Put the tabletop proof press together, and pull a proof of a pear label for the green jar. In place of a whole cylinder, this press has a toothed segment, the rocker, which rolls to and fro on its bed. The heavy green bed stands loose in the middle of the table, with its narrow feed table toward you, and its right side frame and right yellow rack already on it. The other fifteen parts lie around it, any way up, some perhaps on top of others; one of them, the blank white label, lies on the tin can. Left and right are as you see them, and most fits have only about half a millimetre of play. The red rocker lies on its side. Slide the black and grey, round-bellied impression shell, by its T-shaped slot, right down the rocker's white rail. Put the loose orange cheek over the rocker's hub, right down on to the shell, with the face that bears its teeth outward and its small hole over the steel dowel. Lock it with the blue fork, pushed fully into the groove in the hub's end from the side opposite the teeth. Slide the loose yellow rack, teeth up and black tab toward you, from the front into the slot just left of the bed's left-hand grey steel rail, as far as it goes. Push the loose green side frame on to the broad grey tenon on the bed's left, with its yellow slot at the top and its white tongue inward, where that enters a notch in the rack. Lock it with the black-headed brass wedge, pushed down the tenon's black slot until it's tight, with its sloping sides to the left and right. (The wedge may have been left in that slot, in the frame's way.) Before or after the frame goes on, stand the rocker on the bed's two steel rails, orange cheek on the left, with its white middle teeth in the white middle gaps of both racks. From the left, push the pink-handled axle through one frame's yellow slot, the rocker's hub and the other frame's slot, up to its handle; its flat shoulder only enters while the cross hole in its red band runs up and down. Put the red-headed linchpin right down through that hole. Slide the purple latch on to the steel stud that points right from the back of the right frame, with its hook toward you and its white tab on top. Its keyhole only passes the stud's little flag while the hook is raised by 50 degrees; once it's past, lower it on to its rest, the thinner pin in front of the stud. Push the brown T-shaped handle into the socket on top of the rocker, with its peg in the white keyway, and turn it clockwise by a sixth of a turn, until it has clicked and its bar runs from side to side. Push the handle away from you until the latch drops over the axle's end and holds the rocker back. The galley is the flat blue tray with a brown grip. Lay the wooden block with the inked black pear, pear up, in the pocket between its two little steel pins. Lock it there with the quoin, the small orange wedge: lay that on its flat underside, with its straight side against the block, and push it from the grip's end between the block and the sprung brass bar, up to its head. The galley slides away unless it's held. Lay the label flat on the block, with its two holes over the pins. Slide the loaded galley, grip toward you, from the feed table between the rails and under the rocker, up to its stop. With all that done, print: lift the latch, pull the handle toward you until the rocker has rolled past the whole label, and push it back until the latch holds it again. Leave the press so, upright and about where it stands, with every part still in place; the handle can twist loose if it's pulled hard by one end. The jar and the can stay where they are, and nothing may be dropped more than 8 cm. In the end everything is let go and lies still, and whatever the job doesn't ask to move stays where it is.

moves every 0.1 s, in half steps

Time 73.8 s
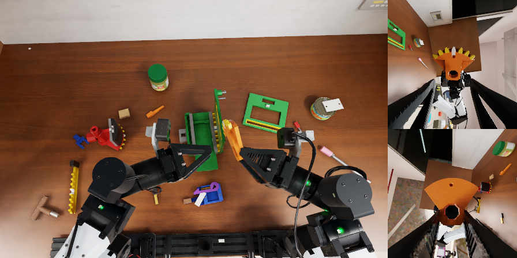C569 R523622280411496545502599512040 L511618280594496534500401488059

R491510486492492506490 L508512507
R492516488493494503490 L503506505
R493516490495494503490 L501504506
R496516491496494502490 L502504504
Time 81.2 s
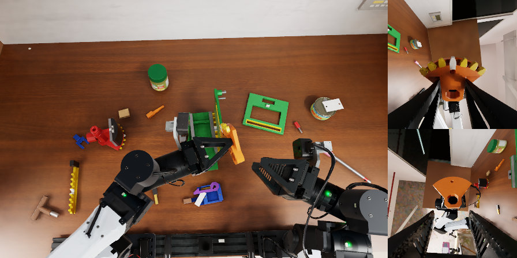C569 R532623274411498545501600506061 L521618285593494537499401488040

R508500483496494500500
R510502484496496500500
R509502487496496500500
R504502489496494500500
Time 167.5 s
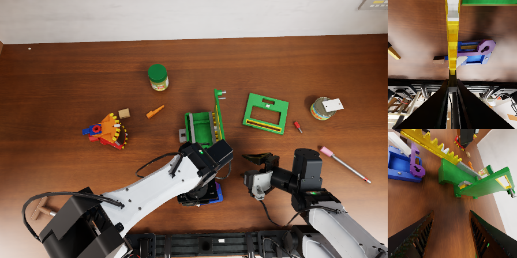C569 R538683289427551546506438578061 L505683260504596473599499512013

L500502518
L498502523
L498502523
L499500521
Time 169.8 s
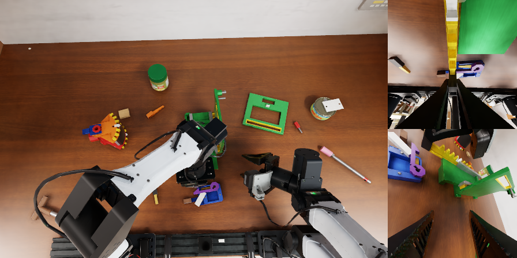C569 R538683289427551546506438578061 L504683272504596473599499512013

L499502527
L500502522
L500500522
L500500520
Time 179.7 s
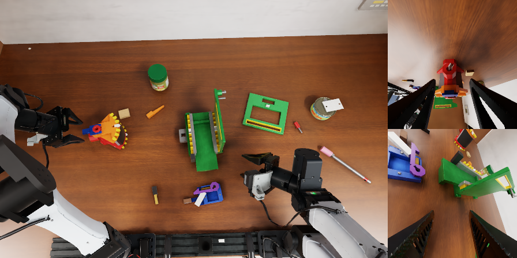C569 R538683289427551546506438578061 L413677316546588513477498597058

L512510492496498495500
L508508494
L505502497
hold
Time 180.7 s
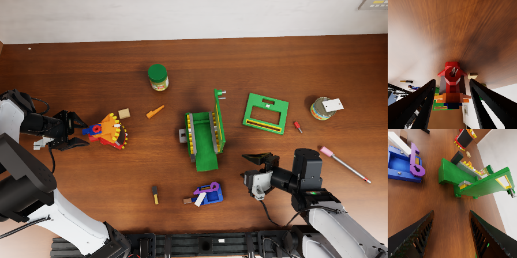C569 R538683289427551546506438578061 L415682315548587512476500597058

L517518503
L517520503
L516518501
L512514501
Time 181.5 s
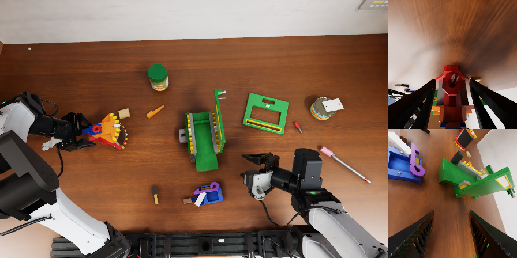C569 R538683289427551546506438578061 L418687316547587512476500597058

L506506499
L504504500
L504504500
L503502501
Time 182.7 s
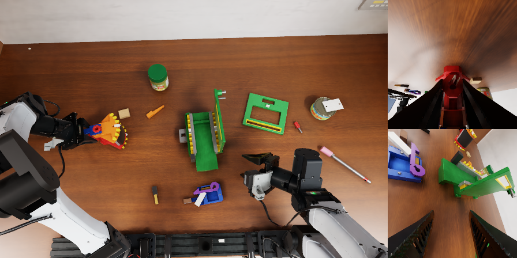C569 R538683289427551546506438578061 L419688316548587512476500597030

L500500500500500500471
L500500500500500500471
L500500500500500500471
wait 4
L500494500
L501488502503500501490
L500470504506502504490
L503452505512504506490
L509428509519512508490
L516402510527520511490
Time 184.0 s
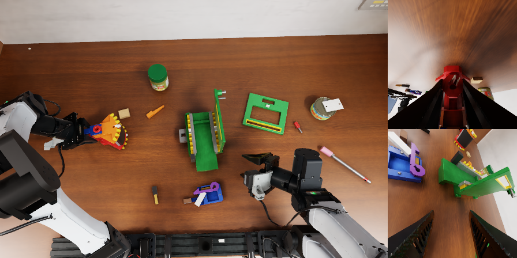C569 R538683289427551546506438578061 L420686315547588510478500598030

L527380514536530512490
L533370522545536510490
L539368526549542510490
L539368530553544508490
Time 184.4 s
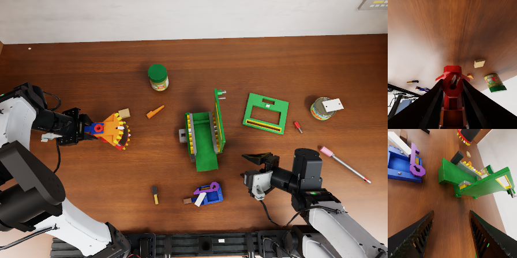C569 R538683289427551546506438578061 L426675315545588511496489599030

L541362531556546507490
L541360531558546506490
L545362530558546506490
L549366528557546504490
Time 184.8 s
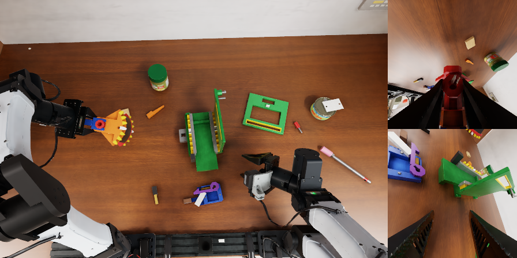C569 R538683289427551546506438578061 L432662317546587516518473595030

L550378523557546504490
L551388520556546502490
L554404516556546502490
L557416513556546502490
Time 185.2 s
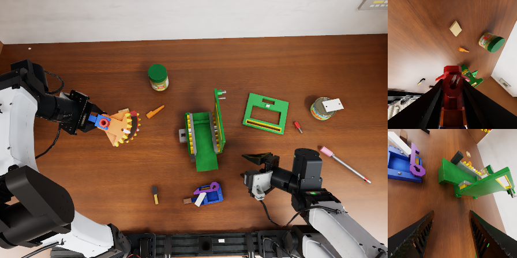C569 R538683289427551546506438578061 L440654318549585520539458582030

L560426509558546501490
L562438504555546500490
L565448496550546498490
L565450496549546497490
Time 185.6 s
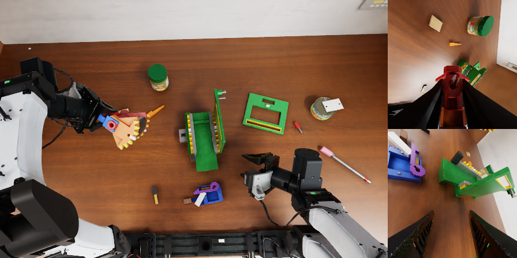C569 R538683289427551546506438578061 L448652318552582525556445562030

L563450497549546497490
L563446497551546496490
L565446496551548496490
L565446496551548496490
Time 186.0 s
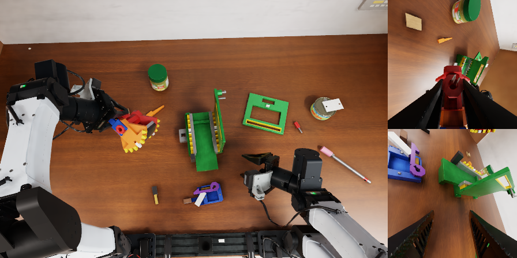C569 R538683289427551546506438578061 L456652317557578526568438538030

L565446496554548497490
L564446494553546495490
L563444492551546496490
L564444494550546494490
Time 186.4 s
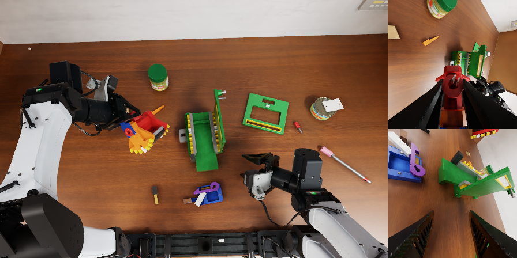C569 R538683289427551546506438578061 L464652317561574526575435510030

L562444495551546496490
L561446493551548496490
L560446491553548495490
L561444493552548493490
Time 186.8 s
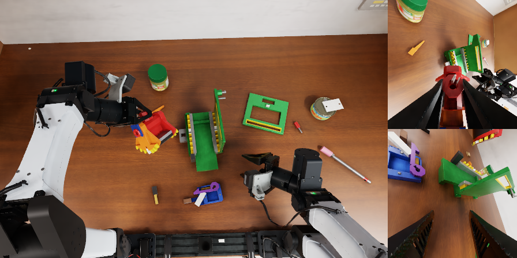C569 R538683289427551546506438578061 L472652316566571524575437482030

L562444491552548493490
L563442492552548493490
L560444491550548494490
L560446491549548492490
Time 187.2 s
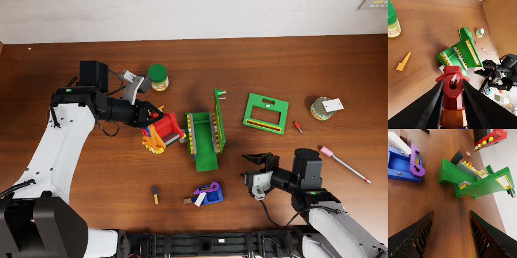C569 R538683289427551546506438578061 L480652315570568521569443455030

L559448494551546491490
L558450497553546490490
L557454495550546489490
L557456493548544489490
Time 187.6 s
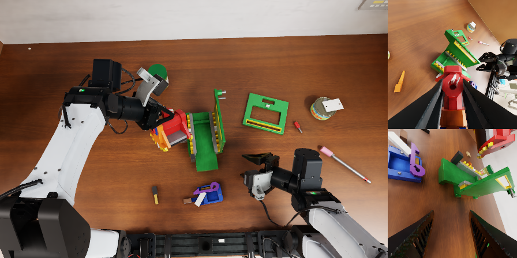C569 R538683289427551546506438578061 L487651314574565519557456430030

L557458493549544486490
L558462492549544486490
L558466492547546487490
L557466493547546487490
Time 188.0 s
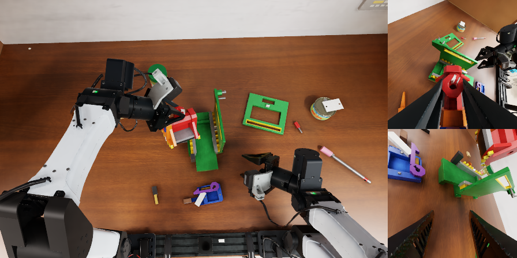C569 R538683289427551546506438578061 L494651314578560516540471413030

L555466494547544487490
L556460496549544486490
L553466495543540484490
L549470497537534485490
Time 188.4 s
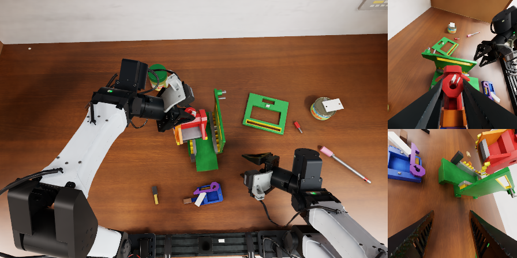C569 R538683289427551546506438578061 L501653314581557511522486404030

L539470497531526485490
L531472494523518487490
L524474495516514488490
L522478494512512488490
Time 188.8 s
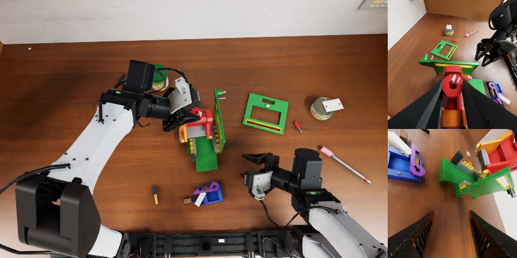C569 R538683289427551546506438578061 L505655314583555510516493402030

L522480496512512488490
L518474496512510488490
L517474494510510489490
L518474496510508489490
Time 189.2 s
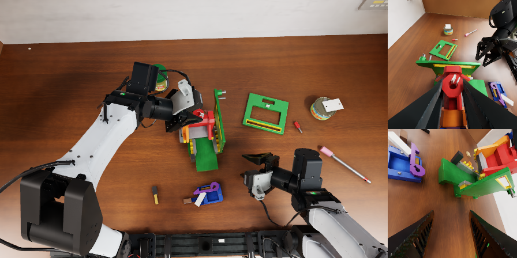C569 R538683289427551546506438578061 L506657314583555509515495401030

L516472497510508489490
L514472496507508488490
L511468495507506488490
L509466496508506489490
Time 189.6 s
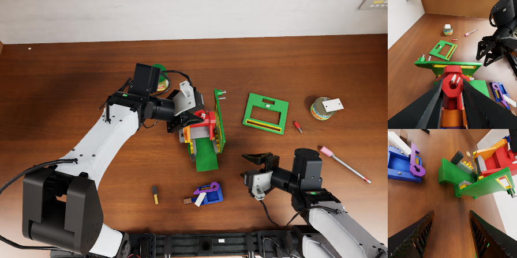C569 R538683289427551546506438578061 L507658314583555509514495401030

L509464496508506489490
L509462496508506489490
L509462496508506489490
L507466497507504492490
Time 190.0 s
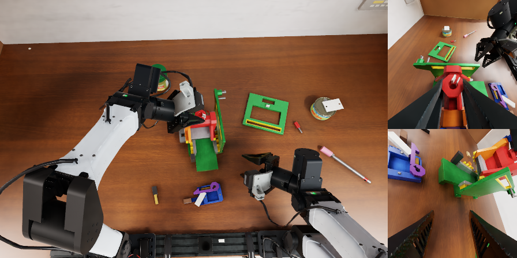C569 R538683289427551546506438578061 L508657314585553508512494401030

L504470500508504494490
L503472501507502497490
L502474504507502497490
L500478504508500498490
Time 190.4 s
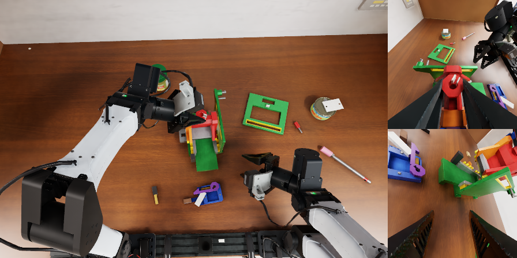C569 R538683289427551546506438578061 L508655313586551507511495401030

L501484506506500499490
L501490506
L501494506
L500498504
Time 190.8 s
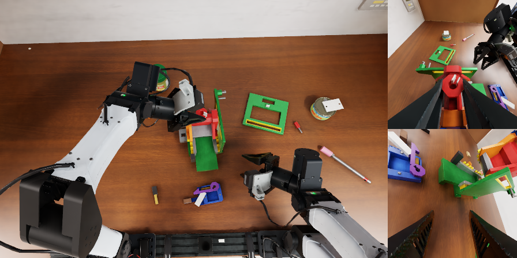C569 R538683289427551546506438578061 L508653314586550508511497401030

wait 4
L504502500
L509502500
L512506501
L510510502
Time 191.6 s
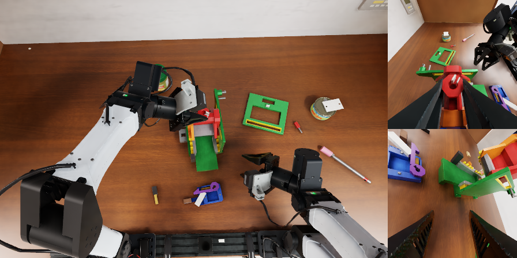C569 R538683289427551546506438578061 L510653314586550508510500400030

L504518503
L500526500
L499528498494498501490
L499534494491498500490
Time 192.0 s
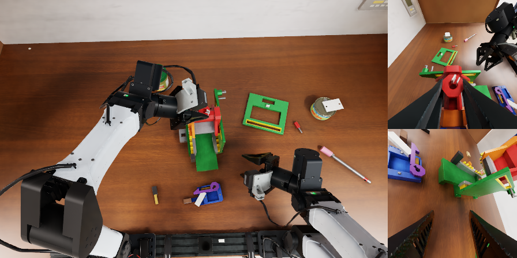C569 R538683289427551546506438578061 L510653315586550510511503401030

L500540491489500501490
L499540489488500499490
L498540487488500499490
L500540487487500500490
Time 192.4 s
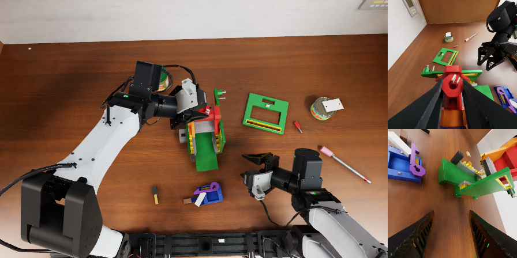C569 R538683289427551546506438578061 L510653316586549511511504401030

L500538487487500500490
L500538487487500500490
L500538487487500500490
L500534487485500501490
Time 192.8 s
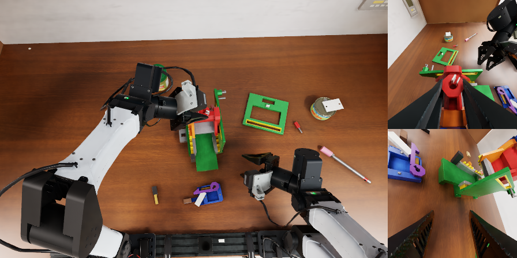C569 R538683289427551546506438578061 L510654315586549511511503401030

L501528488487500502490
L499520494492500502490
L500514496494500501490
L499506498
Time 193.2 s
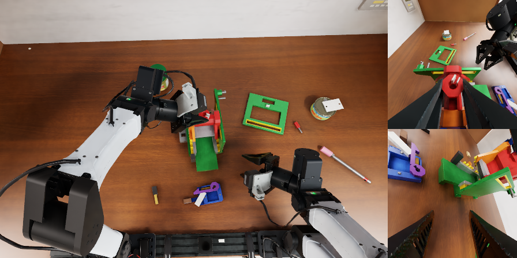C569 R538683289427551546506438578061 L510657314586550509511499401030

L499504498
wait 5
L500502500
L499504498
L499508498
L499508498
L501508502
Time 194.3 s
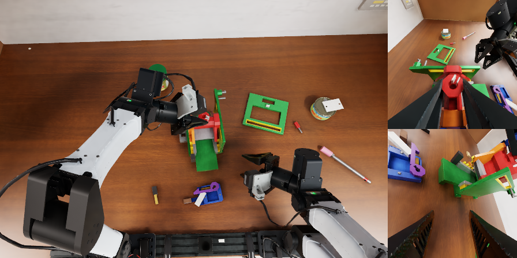C569 R538683289427551546506438578061 L510659313586550508511497401030

L502510504
L502512504
L501514502
L501512502
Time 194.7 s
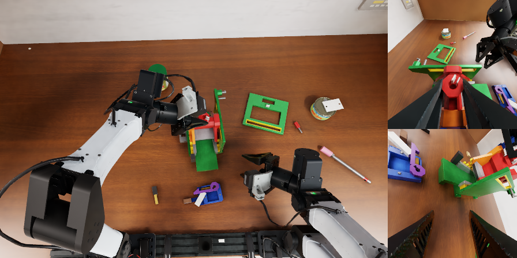C569 R538683289427551546506438578061 L510660313586550508511498401030

L499510503
L500508500
L500506500
L500506500
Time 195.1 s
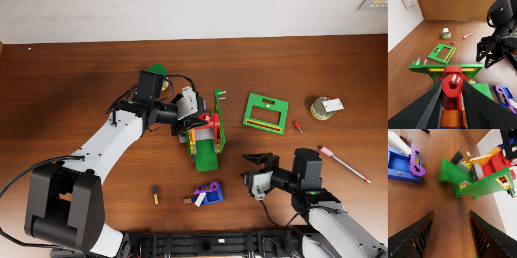C569 R538683289427551546506438578061 L510661314587549508511498401030

L498506501
L500506500
L500504500
hold
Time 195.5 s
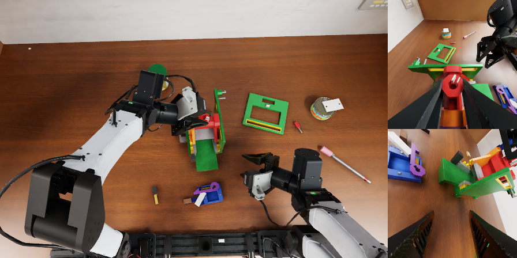C569 R538683289427551546506438578061 L510661314587549509511498401030

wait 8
L500502500500500500522
L498502501500500500522
L498502501501500502518
L497506504
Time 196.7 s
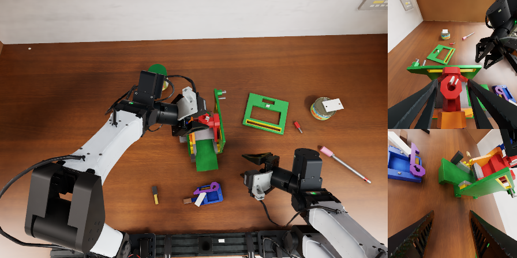C569 R538683289427551546506438578061 L511660313587548508510498401051

L495506504
L495506504
R508500507496502500500 L495502504
R516500515492504502500 L493500503
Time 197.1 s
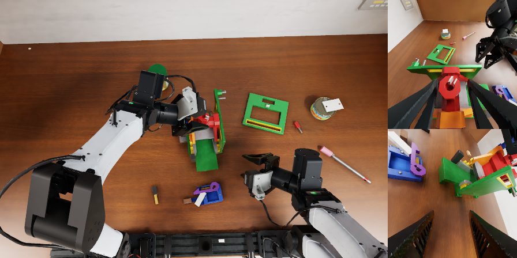C569 R539684289428552546507440580061 L511661313587549508510498401051

R533496533483506501500 L487492502
R544488550479506503500 L481484502504498500500
R552482564480506505500 L475474503509500500500
R554480567482506504500 L466466503511500499500
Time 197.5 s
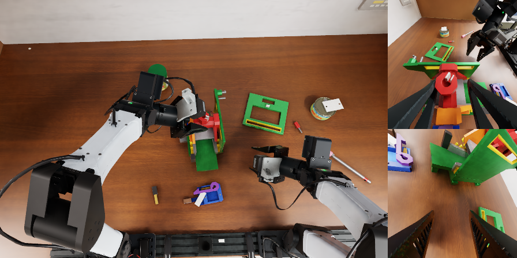C569 R548685296431560540514456589061 L509662312586551506510495401051

R544482556486504504500 L467460505514500498500
R547484557485504505500 L469450508520500495500
R552488557480506505500 L469446506519500493500
R549490557482506504500 L473448504517500494500
